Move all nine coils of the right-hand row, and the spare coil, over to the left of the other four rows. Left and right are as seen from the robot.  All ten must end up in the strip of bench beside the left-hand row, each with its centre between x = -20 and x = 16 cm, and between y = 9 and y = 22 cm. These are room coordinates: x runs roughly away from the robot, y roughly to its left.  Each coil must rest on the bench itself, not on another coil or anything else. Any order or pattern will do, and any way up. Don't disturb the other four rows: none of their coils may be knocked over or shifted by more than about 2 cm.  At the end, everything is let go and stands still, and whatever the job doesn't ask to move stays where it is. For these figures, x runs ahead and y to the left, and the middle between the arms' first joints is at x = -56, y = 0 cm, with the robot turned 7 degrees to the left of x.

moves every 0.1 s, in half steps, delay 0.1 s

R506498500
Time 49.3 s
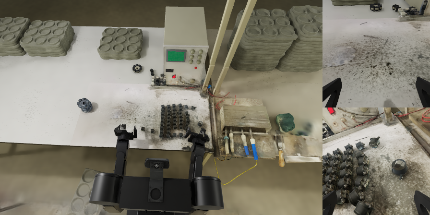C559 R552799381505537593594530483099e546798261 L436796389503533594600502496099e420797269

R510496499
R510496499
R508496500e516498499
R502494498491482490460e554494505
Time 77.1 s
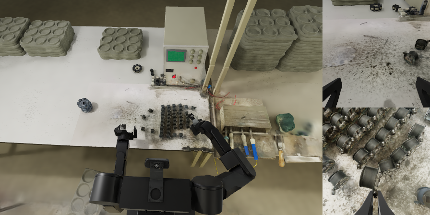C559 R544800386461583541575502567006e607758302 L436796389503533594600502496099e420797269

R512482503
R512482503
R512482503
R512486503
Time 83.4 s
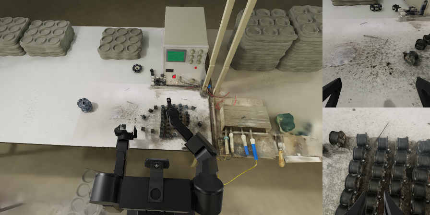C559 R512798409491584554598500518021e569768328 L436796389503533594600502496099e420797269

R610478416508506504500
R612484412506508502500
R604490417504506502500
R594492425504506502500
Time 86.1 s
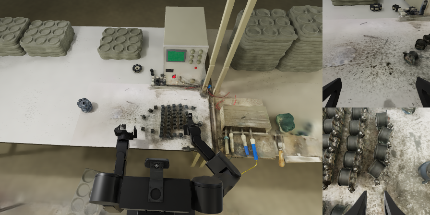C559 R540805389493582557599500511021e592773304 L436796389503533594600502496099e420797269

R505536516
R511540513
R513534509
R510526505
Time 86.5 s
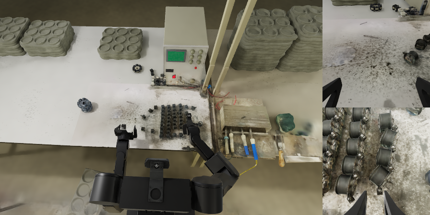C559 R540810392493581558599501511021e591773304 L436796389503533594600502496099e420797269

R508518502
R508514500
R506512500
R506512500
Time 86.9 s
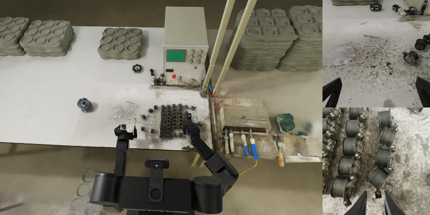C559 R540811392493581558599500511021e591774304 L436796389503533594600502496099e420797269

R506512500498502498478
R506512500498502498478
R506508500498500498491
R504508498
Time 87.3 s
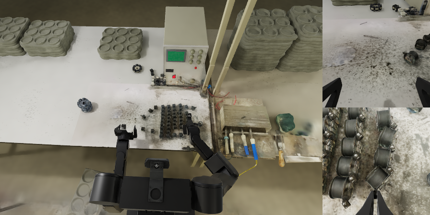C559 R541811392493581558599500511004e591774304 L436796389503533594600502496099e420797269

R506508498
R506506500
R512494497
R520482495
R519452489
R515422483
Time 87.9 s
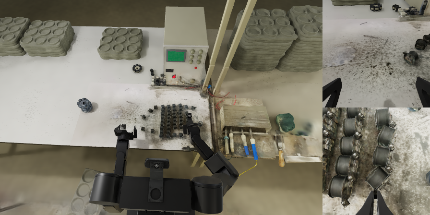C559 R542811390494584554599500510004e591773304 L436796389503533594600502496099e420797269

R510412491508498500496
R502414502512498501496
R502438508512498501496
R504460508510498499496
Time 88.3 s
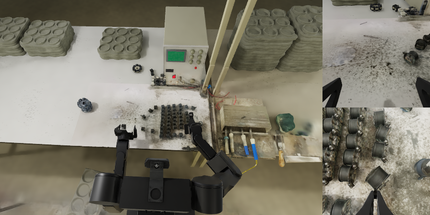C559 R542802388493584554599501510004e594771304 L436796389503533594600502496099e420797269

R506472506508498498496
R506472506508498498496
R506472506508498498496
R506474506508498500496
R504478506
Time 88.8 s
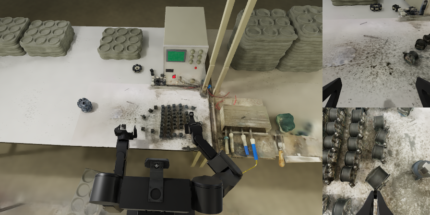C559 R543800388494583555599500510004e595770304 L436796389503533594600502496099e420797269

R500488502
R500492502
R500496502
R502496502
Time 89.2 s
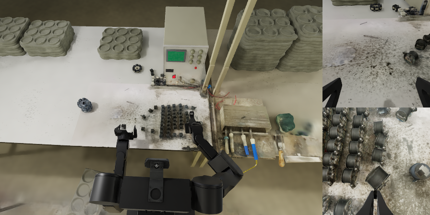C559 R543798388493582556599500511004e595770304 L436796389503533594600502496099e420797269

hold
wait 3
R478498505
R458496510
R413494521500496500496
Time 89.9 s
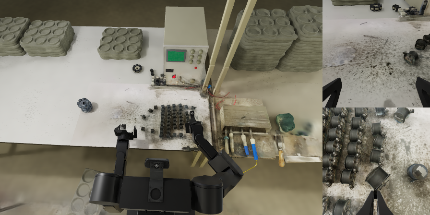C559 R543796390496581558600499509004e592770307 L436796389503533594600502496099e420797269

R367500523498492502496
R343504528496490504496
R347504530496492502496
R352506534496494500496
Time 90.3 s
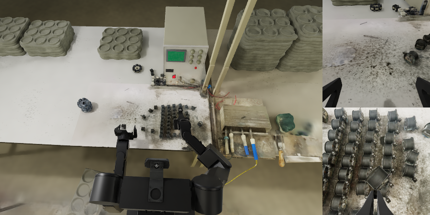C559 R518793396492581558599500513004e577772319 L436796389503533594600502496099e420797269

R349508532496492500496
R353512530496494498496
R357516527496494498496
R369524527496494498496
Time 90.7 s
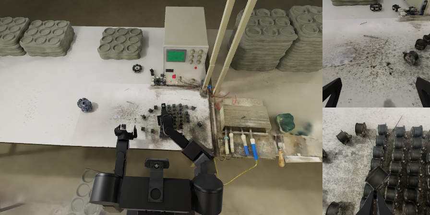C559 R491793403489581557598501517004e556772330 L436796389503533594600502496099e420797269

R383532524496496496496
R421558522496498496496
R449576517494498496496e446494507
R482584509492502496496e470498502
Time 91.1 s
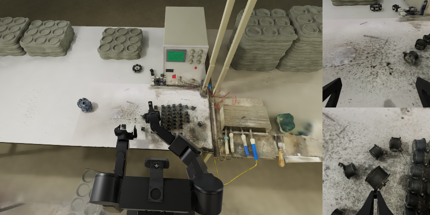C559 R475799408487581558598502519004e541770335 L436796389503533594600502496099e420797269

R492572508496502494496
R484550501
R478540493494498498496
R486530493
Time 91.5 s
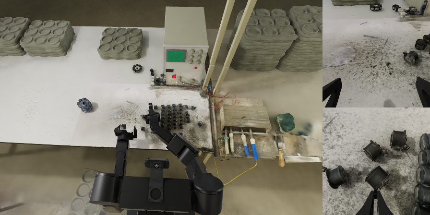C559 R476808411490581558598499518004e539770335 L436796389503533594600502496099e420797269

R496530494
R496524492
R496520492e498498502
R493518490e498498502
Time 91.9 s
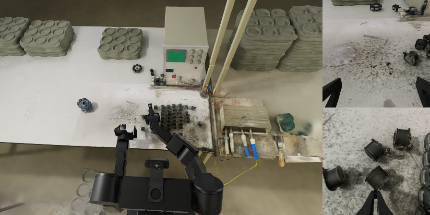C559 R475810411488582557598501519004e538770335 L436796389503533594600502496099e420797269

R496514492
R498510496
R498510496
R498508496
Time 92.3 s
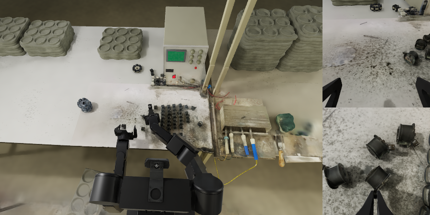C559 R475811411488582556598501519004e538769335 L436796389503533594600502496099e420797269

R498508496
R500508496
R500508496
R502506498
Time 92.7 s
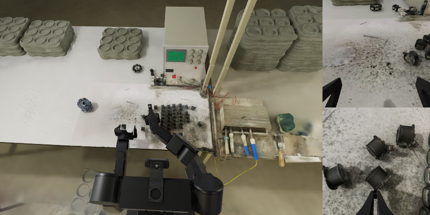C559 R475811411489582557598500519004e538769335 L436796389503533594600502496099e420797269

R502506498
R500504498
R500504498
R500504498
R500504498
R500504498
R500504498
R500504498
R500504498
R500504498
R504504498500500500517
R508504500500500500517
R506502500500500502514
R498490502
R500476504
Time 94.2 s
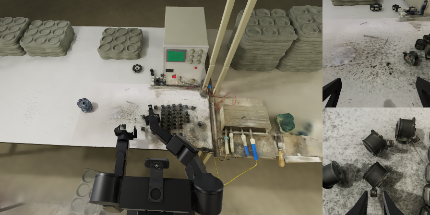C559 R476813411490583555598500518019e538769335 L436796389503533594600502496099e420797269

R502464504
R502442508506498502500
R503422512508498504500
R513394515512496503500
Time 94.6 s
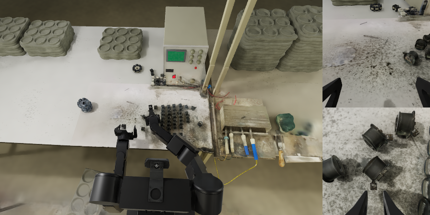C559 R477810409491585552598500518019e541768336 L436796389503533594600502496099e420797269

R525376513512496503500e550460531
R574404502512498503527e595476509
R616436490512496503527
R647472476508498504516
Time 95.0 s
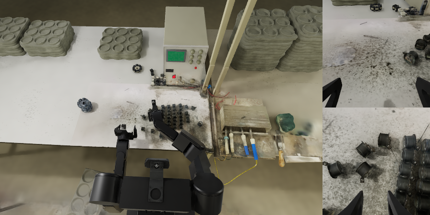C559 R489796409490583554598499519044e554765337 L436796389503533594600502496099e420797269

R649488470506500504500
R637480471508498504500
R633472471508496504500
R641472473508498504500
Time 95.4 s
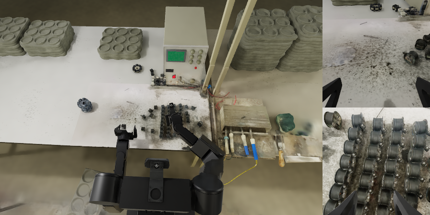C559 R519799402490584553598500519046e579765325 L436796389503533594600502496099e420797269

R645476474510500503500
R643478473508500502500
R641478471506500500500
R633478477508500500500e578474416
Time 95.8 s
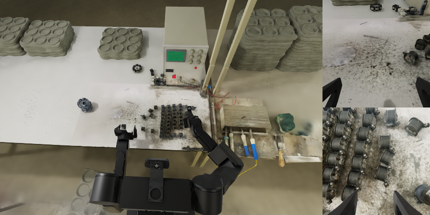C559 R547800396489584553598501519046e598762311 L436796389503533594600502496099e420797269

R627482481508500500500e566476420
R580510496506502502500
R551532513506504498500
R515530519
